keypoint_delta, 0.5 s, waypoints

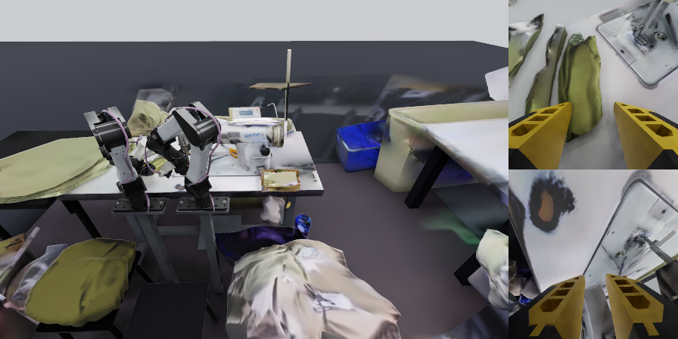R -296 644 844, 29 86 42, -44 -27 86, 27. L -504 678 890, 38 72 58, 86 -3 -52, 55. Camera 712, 0 61 79, 100 0 0

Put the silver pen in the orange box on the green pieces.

R484525523516486519494504495 L481459509493502511480497507
